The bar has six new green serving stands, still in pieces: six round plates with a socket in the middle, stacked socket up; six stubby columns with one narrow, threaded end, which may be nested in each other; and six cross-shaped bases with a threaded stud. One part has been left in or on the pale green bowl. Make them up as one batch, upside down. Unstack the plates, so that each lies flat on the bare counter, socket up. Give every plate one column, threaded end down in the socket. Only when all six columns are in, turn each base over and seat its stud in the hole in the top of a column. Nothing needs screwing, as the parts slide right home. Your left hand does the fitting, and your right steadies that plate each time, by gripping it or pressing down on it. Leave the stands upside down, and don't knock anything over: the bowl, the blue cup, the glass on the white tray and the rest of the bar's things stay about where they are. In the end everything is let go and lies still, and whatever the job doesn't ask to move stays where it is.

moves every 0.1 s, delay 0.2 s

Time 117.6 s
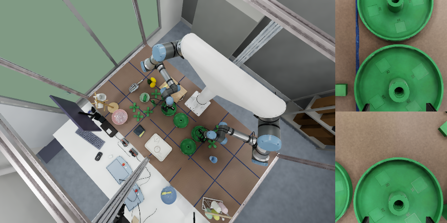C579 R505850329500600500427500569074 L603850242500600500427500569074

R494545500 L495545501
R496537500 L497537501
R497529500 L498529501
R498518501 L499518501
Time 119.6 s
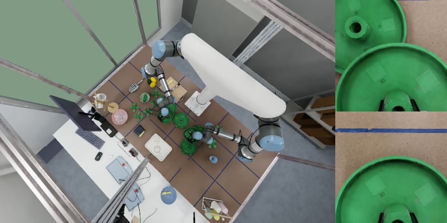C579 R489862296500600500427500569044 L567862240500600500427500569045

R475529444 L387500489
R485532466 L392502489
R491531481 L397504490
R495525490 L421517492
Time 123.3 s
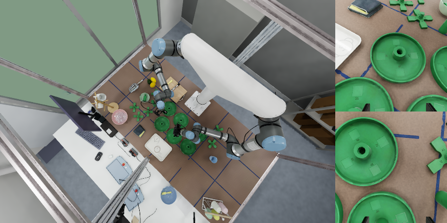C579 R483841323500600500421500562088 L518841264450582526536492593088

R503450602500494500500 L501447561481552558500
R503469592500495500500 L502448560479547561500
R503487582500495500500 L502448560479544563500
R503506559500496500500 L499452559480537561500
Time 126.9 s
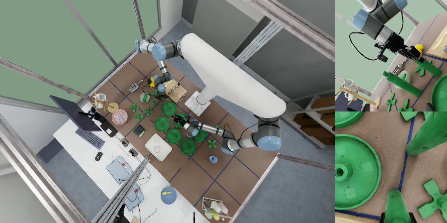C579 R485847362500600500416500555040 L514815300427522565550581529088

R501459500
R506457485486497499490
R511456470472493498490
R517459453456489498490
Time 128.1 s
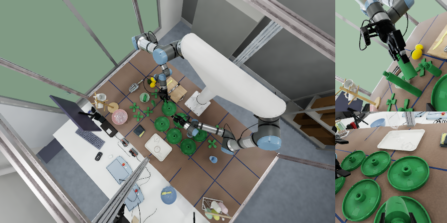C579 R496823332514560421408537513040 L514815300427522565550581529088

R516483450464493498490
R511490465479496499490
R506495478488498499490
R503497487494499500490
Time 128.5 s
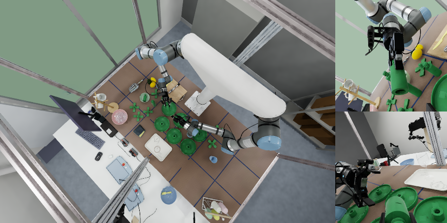C579 R502817317523523405409540488040 L514815300427522565550581529088

R501498494
R500499497
hold
hold
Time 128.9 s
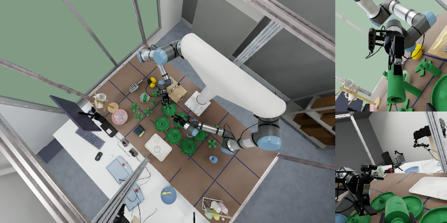C579 R502817315523520405409539486040 L514815300427522565550581529088

hold
hold
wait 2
L494501506500500500473
L488503511500500500473
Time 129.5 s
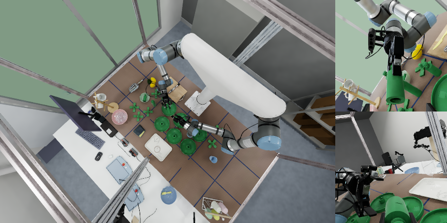C579 R502816315523519405409539486040 L514815300427522565550582529088

L479505519500500500473
L473508525
L471508527500500500487
L471508527
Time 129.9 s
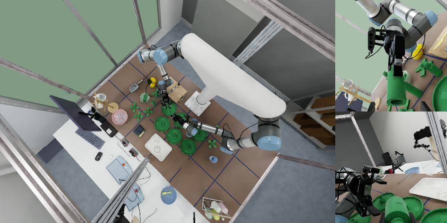C579 R502816315523519405409539486040 L510816303427522565550582529061

L476507522
L481505518
L488504512
L493502508
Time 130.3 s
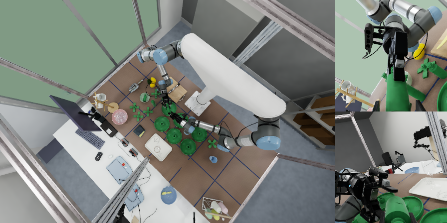C579 R502816315523519405409539486040 L503818309427522565550582529061

L497501505500501500460
L499500503500501500460
L500500502500500500460
hold
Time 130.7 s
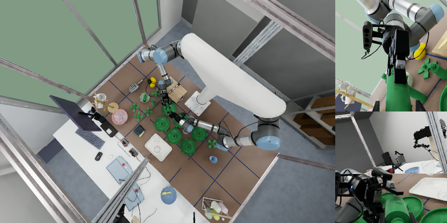C579 R502816315523519405409539486040 L502818310427522565550582529061

L500500501500500500460
L500500501500500500460
R500499500500500500522 L500500500500500500460
R500499500500500500522 L500500500500500500460
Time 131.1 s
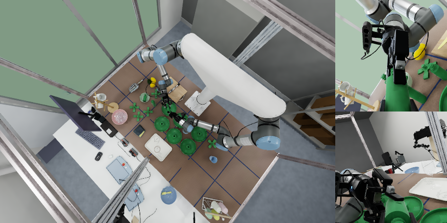C579 R502816315523519405409539486040 L502818310427522565550582529042

R500499500500500500522
R500499500500500500522
R498498507500500500519 L502502492
R496497515 L504504483
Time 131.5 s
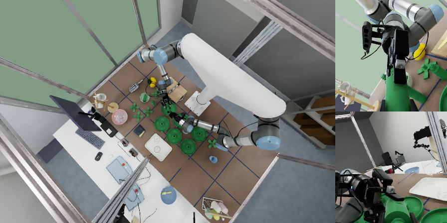C579 R502816315523519405409539486061 L502818310427522565550582529042

R495500521502500501460 L507508467490499501490
R493502526503500503460 L509513452480499502490
R500518499507499507460 L512519433461499503490
R508532471510499511490 L514524417445500503490
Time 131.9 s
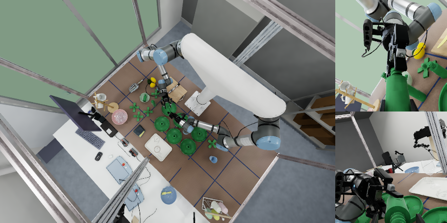C579 R501816319523521405409538486055 L503820304427526563549584523042

R515546445513498514460 L517528404433505501490
R520554426515498516468 L519531395425509498490
R522559417516498517478 L521532389423515493490
R523560412517498517478 L523532386422520488490
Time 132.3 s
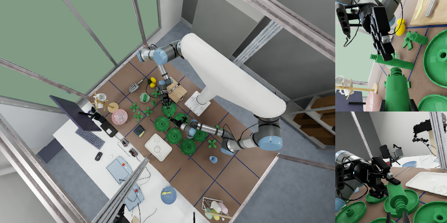C579 R504826309522533408405530488017 L506827283427552544547585477042

R524561410517497517490 L524532385425527481490
R524561409517497517500 L525532384427531476490
R524561408517497518500 L524535392436532472490
R524561408517497518500 L522538400443532470490
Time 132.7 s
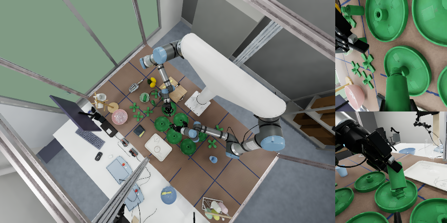C579 R510841287518548414402518490000 L510835256441580513545546423042

R523563410517498517500 L516538428460524477490
R523564413516498516500 L511540452474516483490
R518564427512499512500 L507534472486509490490
R513563441508499509500 L504526485493504495490
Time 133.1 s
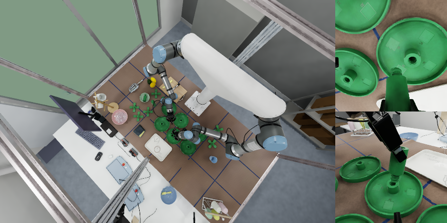C579 R515854268513560421401506489000 L514843238458590492532507405042

R508552459505499505500 L502517493497502498490
R504542473503499503500 L501511498
R502527484 L500506499
R501516491 L500503500
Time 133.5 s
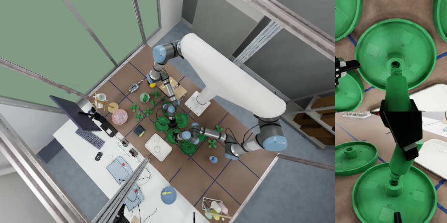C579 R518868255509567426401500489000 L514849235461591489529500404042

R500508496
R500504498
hold
hold
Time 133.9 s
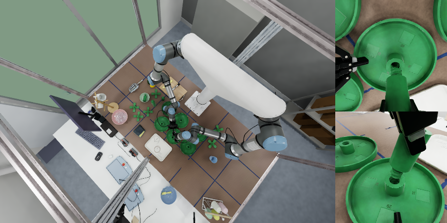C579 R518873253509567426401500488000 L514850235461591489528500404042

hold
hold
hold
hold
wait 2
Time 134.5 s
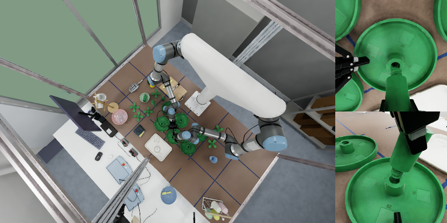C579 R518872253509567426401500488000 L514850235461591489528500404042

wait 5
R500503499
R500506500
R500507500 L501501500
R501506499 L502503501
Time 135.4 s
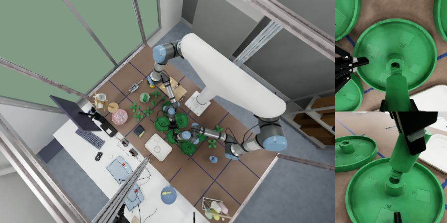C579 R518873253509567427401500488000 L514850235461591489528500404042

R502505499 L503504501
R502504499 L503505502
R502503499 L502506502
R502502499 L501507501
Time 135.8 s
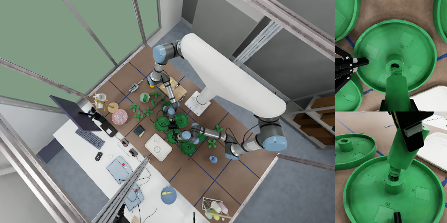C579 R517875253509567427401500488000 L515851235461591489528500404042

R502502499 L499507500
R502502499 L498507499
R502502500 L496505499
R502503500 L494504499
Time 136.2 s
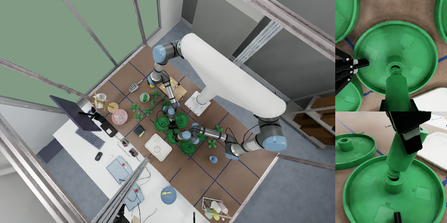C579 R518875253509567426401500488000 L515852235461591489528500404042

R501503501 L496503501500500502490
R501503501 L498504501499500503490
R501503501 L502504502498500506490
R501503501 L505505502497500509490
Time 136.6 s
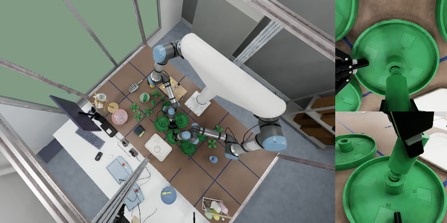C579 R518875253509567426401500488000 L514853235460591488528500404042

R501503502 L508505503496500513490
R500503502 L510504504495500516490
R500503502 L511506504494500518490
R500503502 L512507505494500519490
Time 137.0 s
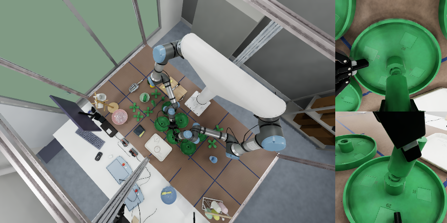C579 R518875252509567426401500488000 L516855235452586486528500404041

R500503502 L511509504495500517490
R500503502 L510510504496500514490
R500502502 L507509503497500510490
R500502502 L504509502498500506490
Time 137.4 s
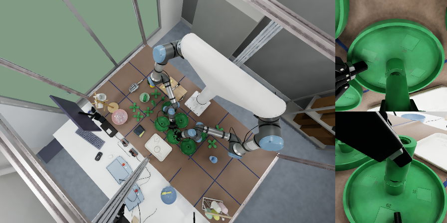C579 R518875252509567426401500488000 L519857236440578482528500404041

R500503502 L503507501499500503490
R500503502 L501505501
R500503502 L501503500
R500503502
